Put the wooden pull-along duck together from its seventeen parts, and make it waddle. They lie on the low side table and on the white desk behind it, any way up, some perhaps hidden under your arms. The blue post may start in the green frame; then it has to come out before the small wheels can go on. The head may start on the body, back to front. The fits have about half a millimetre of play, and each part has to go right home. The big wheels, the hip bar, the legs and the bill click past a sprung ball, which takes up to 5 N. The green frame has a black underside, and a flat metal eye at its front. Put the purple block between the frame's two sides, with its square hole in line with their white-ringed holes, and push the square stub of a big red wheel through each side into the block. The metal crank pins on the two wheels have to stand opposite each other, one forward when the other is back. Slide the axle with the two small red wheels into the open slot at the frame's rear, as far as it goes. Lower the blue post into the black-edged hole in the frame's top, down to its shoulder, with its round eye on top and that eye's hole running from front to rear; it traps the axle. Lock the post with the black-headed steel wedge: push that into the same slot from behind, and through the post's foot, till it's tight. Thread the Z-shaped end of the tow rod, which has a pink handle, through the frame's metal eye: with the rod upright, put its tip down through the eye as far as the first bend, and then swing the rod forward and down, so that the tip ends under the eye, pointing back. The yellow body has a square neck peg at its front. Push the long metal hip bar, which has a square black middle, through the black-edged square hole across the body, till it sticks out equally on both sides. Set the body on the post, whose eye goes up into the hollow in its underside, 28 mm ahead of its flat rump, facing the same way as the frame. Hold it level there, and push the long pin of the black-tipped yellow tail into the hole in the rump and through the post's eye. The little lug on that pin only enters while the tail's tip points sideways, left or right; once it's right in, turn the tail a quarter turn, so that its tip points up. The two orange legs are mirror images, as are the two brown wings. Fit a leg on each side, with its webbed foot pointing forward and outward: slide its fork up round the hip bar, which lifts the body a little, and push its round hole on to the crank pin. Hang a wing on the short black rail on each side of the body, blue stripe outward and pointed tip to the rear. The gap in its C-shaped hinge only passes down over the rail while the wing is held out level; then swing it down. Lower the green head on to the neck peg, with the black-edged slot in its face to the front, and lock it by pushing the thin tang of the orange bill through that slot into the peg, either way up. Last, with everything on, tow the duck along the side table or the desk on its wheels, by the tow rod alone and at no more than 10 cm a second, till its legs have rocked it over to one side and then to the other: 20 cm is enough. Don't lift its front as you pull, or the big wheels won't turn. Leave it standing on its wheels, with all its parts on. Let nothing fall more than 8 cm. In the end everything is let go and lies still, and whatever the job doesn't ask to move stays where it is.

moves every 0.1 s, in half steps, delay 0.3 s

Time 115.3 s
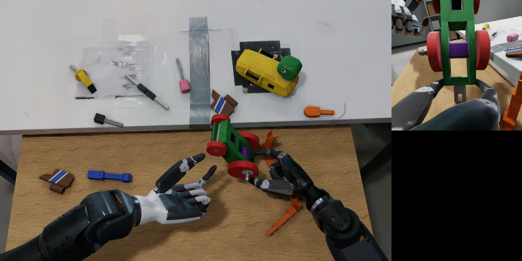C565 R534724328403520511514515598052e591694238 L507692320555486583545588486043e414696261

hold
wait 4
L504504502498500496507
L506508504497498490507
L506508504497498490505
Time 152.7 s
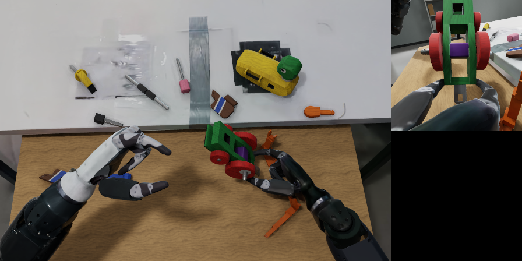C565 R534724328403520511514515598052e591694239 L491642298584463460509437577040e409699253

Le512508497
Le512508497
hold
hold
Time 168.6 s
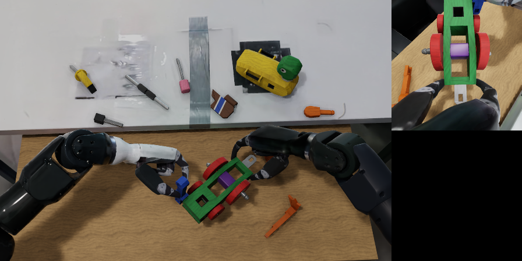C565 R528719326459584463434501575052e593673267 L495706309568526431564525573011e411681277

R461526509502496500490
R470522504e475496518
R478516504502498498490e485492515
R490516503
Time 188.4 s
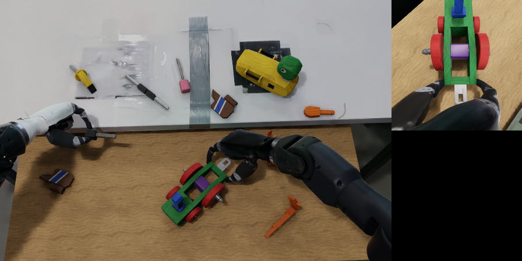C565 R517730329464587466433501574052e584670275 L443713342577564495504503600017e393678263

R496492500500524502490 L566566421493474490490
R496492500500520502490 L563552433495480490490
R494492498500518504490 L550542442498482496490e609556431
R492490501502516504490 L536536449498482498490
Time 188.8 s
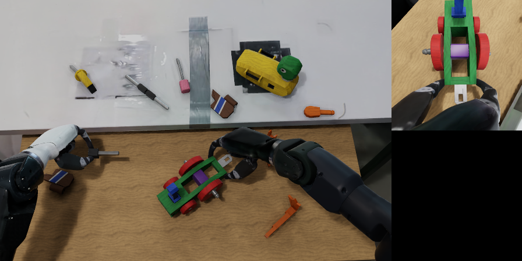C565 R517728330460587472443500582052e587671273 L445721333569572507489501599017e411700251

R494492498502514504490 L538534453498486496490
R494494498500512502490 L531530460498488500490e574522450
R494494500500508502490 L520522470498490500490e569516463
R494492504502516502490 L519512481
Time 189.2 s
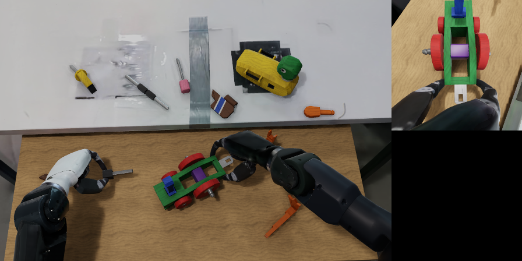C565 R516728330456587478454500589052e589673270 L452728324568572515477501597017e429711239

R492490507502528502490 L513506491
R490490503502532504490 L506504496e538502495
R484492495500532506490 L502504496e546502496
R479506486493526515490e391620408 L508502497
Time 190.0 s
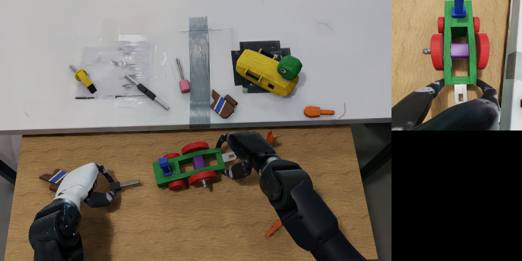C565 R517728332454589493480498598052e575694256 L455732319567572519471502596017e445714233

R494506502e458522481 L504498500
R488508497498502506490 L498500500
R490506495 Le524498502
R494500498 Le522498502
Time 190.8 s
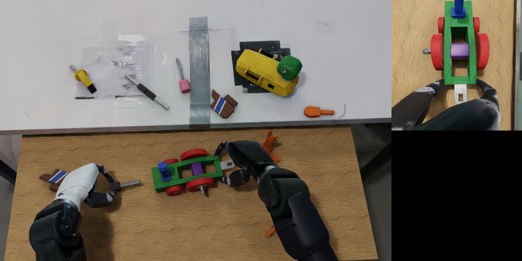C565 R517732331452587492482499598052e567699250 L455732319567572519471502596017e451714234

hold
hold
hold
hold
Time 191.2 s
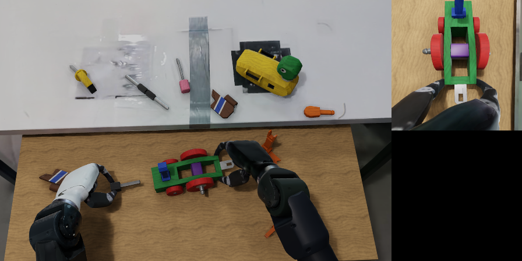C565 R516732331452587492482499598052e567699250 L455732319567572519471502596017e451714234

hold
R500502502500498502490 L500508500
R500506504498498506490 L500518498
R500510504496500506490 L506516500
R502512506e473510492 L510510501
R500508504500502502490e469512490 L512506501
R496506498 L512502503
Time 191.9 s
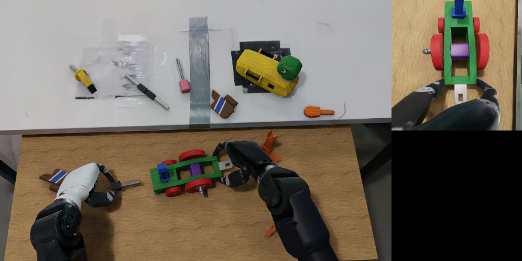C565 R516733331450586490481500598052e566699250 L455733320567572519471502596017e452713234

R498508494 L514502503
R500506496 L516502503
R502506496 L514500503e520498502
R502506496e485506493 L508498503e516498503
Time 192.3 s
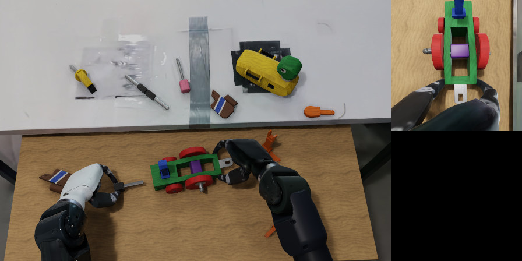C565 R516733332448585492482499598052e563701250 L457734320567572518471502596017e453713233

R502504498e486506495 L506498504
hold
hold
hold
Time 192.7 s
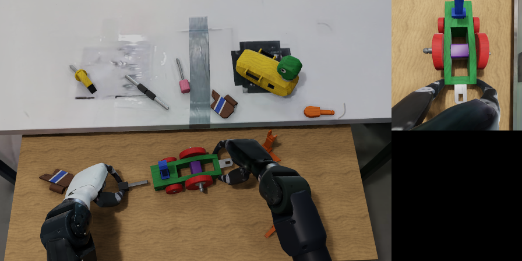C565 R516733332449585492481499598052e562701249 L459734320567572518471502596017e456713234

hold
L500500504
L503500508
L505500510502502502490
L507498512
L505500508
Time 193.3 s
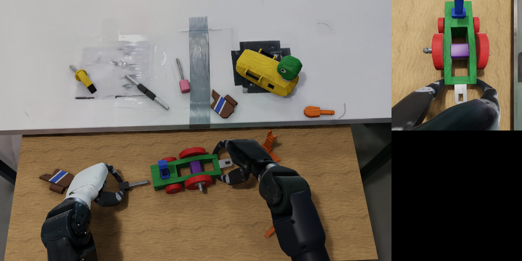C565 R516733332448585491482499598052e561701249 L460734320567572518471503596017e456713234

L502498504
hold
hold
L506500500500502498490
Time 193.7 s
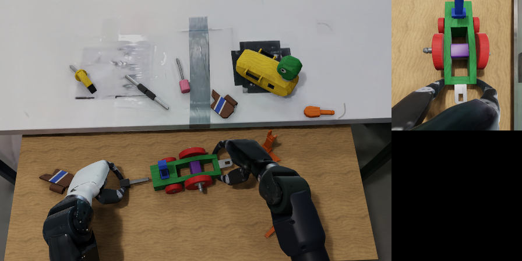C565 R516733332448585491482499598052e561701249 L460734322567572518472502596017e456713235

L510498497
L508498497
L506498498
hold
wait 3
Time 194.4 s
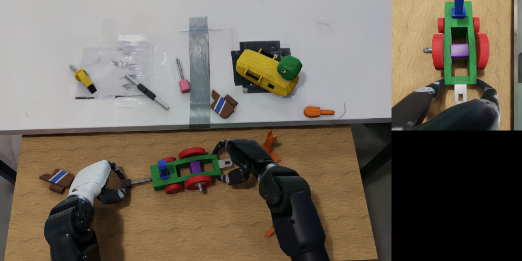C565 R515733332448585491481499598052e561701249 L461734322567572518472502596017e457713235

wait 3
L504500502
L510502503
L516502503
L516500505
L510498505
L510498505
L511498507
L515500507
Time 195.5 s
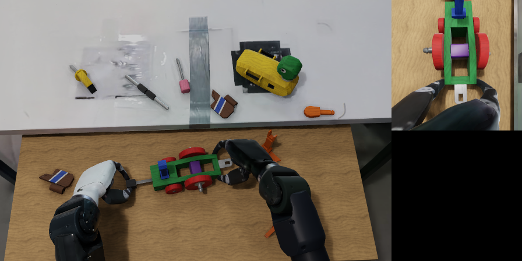C565 R515733332448585491481499598052e561701249 L464734322567572517473502596017e458712235

L513498507
L506498506
L502498504
hold
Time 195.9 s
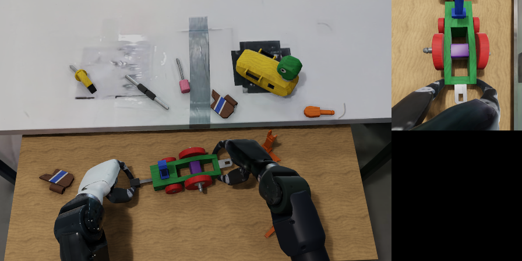C565 R515733332448585491481499598052e561701249 L466734322567572517474502596017e460712235

hold
hold
hold
hold
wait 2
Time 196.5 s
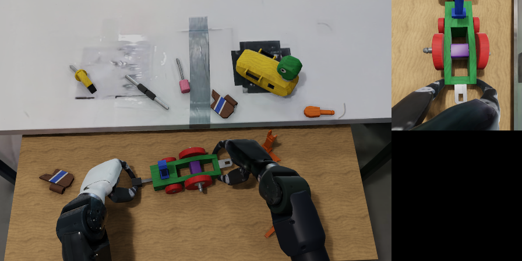C565 R515733332448585491481499598052e561701249 L467734323567572517473502596017e460712235

L508500501
L518500503
L518500503
L518500503
L514500501502500500490
L512500501
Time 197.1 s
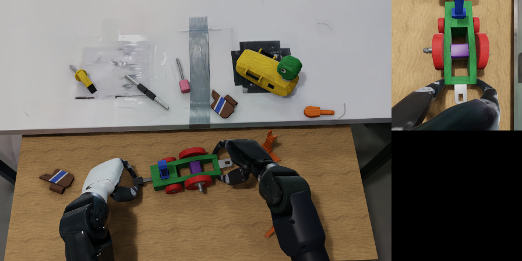C565 R515733332448585491481499598052e561701249 L468734323567572518473501596017e462712235

L512500499
L512502499
L516500501
L518500501
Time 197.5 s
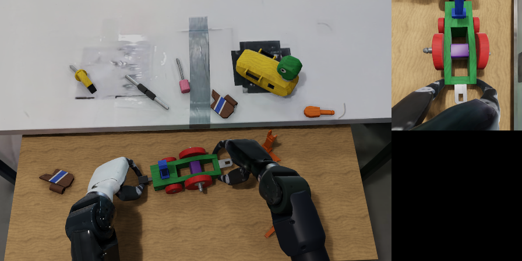C565 R516733332448585491482499598052e561701249 L471734324567572518473501596017e463711235

L516500501
L512502499
L510502499
L510500499
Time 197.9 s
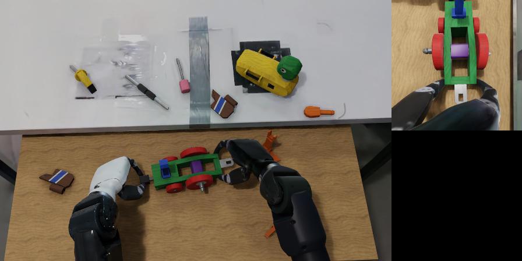C565 R516733332448585492482499598052e561701249 L471734324566573519472500596017e464711235

L510500499
L510502499
L508500497
L508500497
L506500500
L506500500
L504500500
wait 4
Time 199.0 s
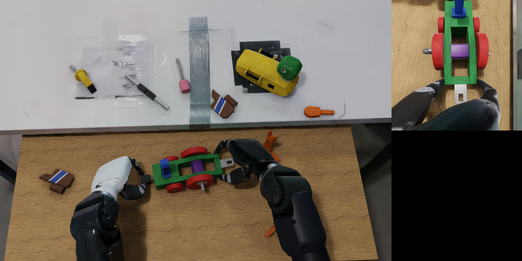C565 R517733332448585492482499598052e561701249 L472734324566572519472500596017e465711236

hold
L504500500
L506500504
L510500503
L514500505
L514500503
R496500498 L514500501
R496500496 L510500501
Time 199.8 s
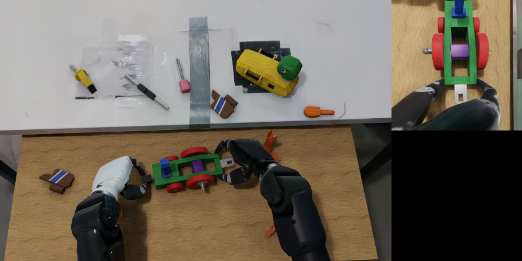C565 R517733332448585492483499598052e561701249 L473734324566572519472501596017e465711236

R496500496 L512500501
R496500498 L512500501
R494500498 L512500501
R494500498 L510500501
R494500496 L510500501
R496500498 L510500501
R494500498 L510500501
R494500496 L510500501
R496500496 L510500501
R494500498 L510500499
R494500498500498502515 L510500501502500498517
R494498498500498502515 L510500501502500498517
R494500496500496502513 L512500499500502498513
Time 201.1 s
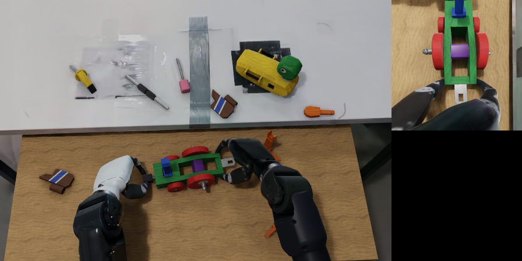C565 R517733333449585492483499599052e561701249 L473734325566573520471500596017e466711236

R506502502500500498505 L492500499
R514502503 L484500501
R512500503 L488500503
R508502501 L492500501
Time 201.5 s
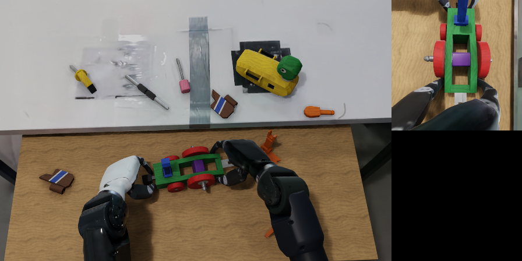C565 R514733332447584491480498598057e560701249 L477734325568571518473501596024e467710236

R518482505 L478502496
R527464508 L461502493
R513444509502502504500 L453502492
R491432509502502506500e479498512 L455504489
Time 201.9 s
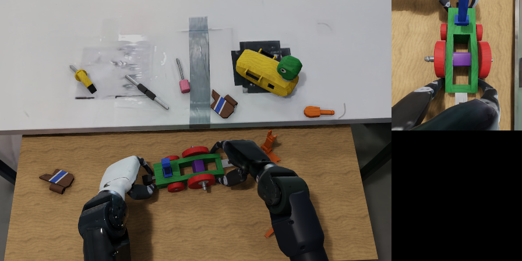C565 R514733331448585490480499598057e561701249 L476734325568571518473501596024e466710236

R464432505501500510490e457500513 L473504492
R442434502499500514490 L488504495
R444444500499500512500 L498502496
R444448498501500512490
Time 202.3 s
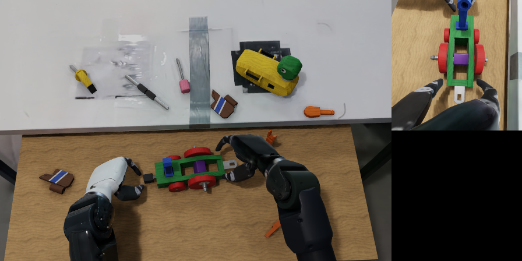C565 R517724331447584490481500598057e561700250 L469734324568571519472500596024e463711235

R444452496499500512491e440498507
R443458494499498512500e436498505
R456468497501498512500
R464478497501498510500
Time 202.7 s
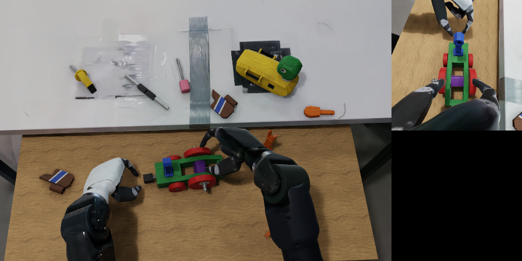C565 R507715331441580489481500598046e553700253 L468734323567571519472501596024e462712235

R468484496499500508500
R470486496499500508500
R472486496499500508500
R478488496498500506500
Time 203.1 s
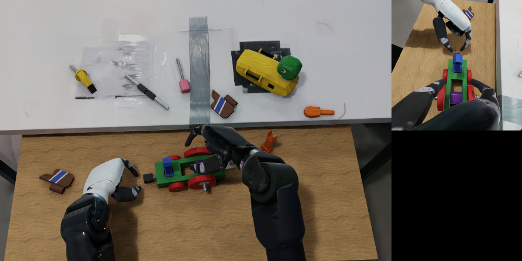C565 R499710330435575487480500598044e546700253 L468734323567571519472501596024e462712235

R480490498e474498498
R482492497498500504500e474498498
R480490498498500506500
R482492497500498506500
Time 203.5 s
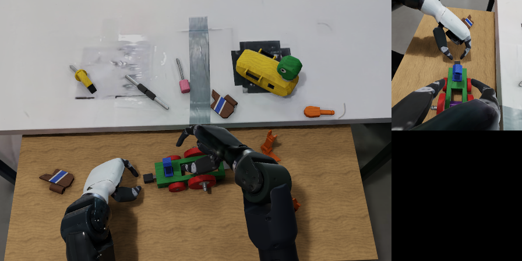C565 R495708329433573487481500598044e542700253 L468734323567571519472501596024e462712235

R486494497
R494496498
R496498500
hold
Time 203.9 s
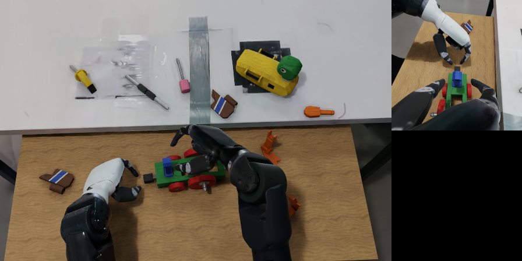C565 R492707329431571486480500598044e539700253 L468734323567571519472501596024e462712235

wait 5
R494512498498502500500
R490522499498504500500
R488528495498504498500
R492528495
R491522493498502498500
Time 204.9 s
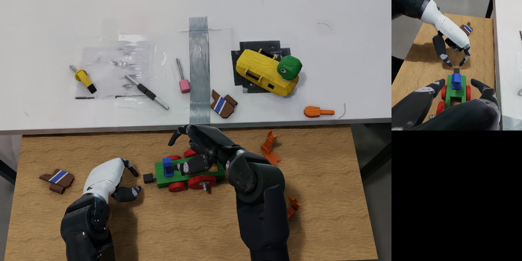C565 R491707329430570487481499598044e538700252 L468734323567571519472501596024e462712235

R492520495
R492518497
R492518497
R490516497
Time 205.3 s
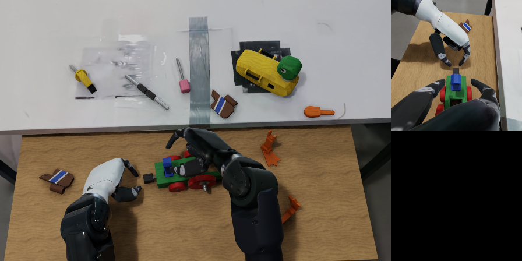C565 R489711329430570488483500599044e536700250 L468734323567571519472501596024e462712235

R492512497
R496506496
R500504498e492500495
R500504498500502500460e492500495
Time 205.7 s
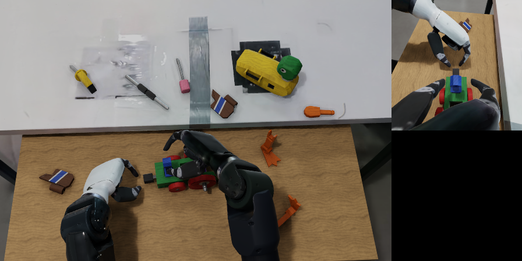C565 R488713329430570488483500599044e535701249 L468734323567571519472501596024e462712235

R498502498500502500460
R500504498498500500487
R502504498498500500487
R502502500500502500487
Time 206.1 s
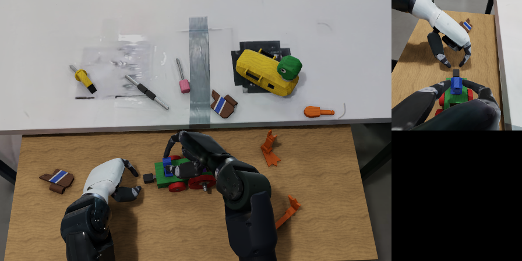C565 R487713328430571488483500599018e534701249 L468734323567571519472501596024e462712235

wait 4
R506478500500498498490
R510456499500494498490
R514458495502480498490
R520466496508470497490
R530478496510464495490
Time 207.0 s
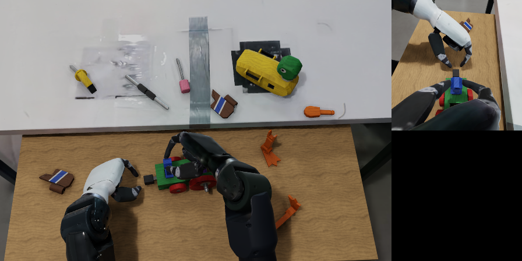C565 R487713327431571486483502598018e535701249 L468734323567571519472501596024e462712235

R538486493510462493490
R539486491508462493490e590476545
R542486493506462496490e594470547
R548492492507460491490
